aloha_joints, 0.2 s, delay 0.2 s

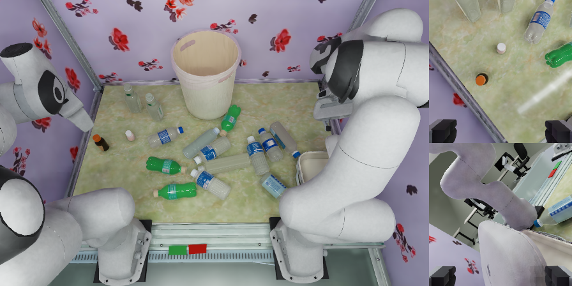R joints -10 26 -11 -113 -8 68 -95, 327 -466 218, -93 17 -32, 36 58 -73, 78. L joints 15 -30 6 -158 5 126 101, 329 434 285, -2 2 -100, -62 -78 0, 76. Camera -127 -27 938, 48 1 -87, -1 -100 -2
[0.258, -0.532, 0.102, -2.751, 0.090, 2.205, 1.756, 0.97, -0.167, 0.448, -0.196, -1.973, -0.134, 1.188, -1.655, 1.00]

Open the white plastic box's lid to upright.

[0.258, -0.532, 0.102, -2.751, 0.090, 2.205, 1.756, 0.97, -0.033, -0.036, -0.154, -2.415, -0.339, 1.396, -1.284, 1.00]
